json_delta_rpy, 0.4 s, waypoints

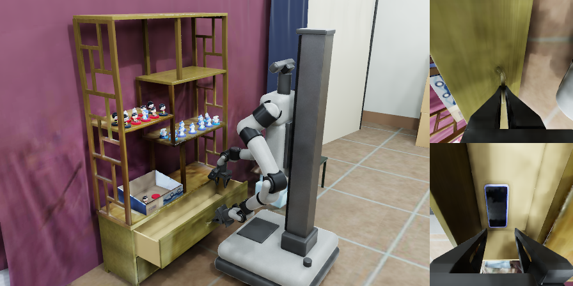R 363 -68 152, 2 0 -100, 100 0 2, 53. L 247 165 81, 81 -2 -58, -58 1 -81, 7. Camera -720 1542 1115, 54 -77 -34, -82 -57 0

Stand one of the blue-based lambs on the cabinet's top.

{"right": {"position": {"x": -31.6, "y": -12.4, "z": 46.2}, "rotation": {"roll": 14.5, "pitch": -0.2, "yaw": 13.3}, "grip": 0.58}, "left": {"position": {"x": 7.4, "y": -0.2, "z": 0.2}, "rotation": {"roll": 0.2, "pitch": -0.2, "yaw": 0.0}, "grip": 0.00}}
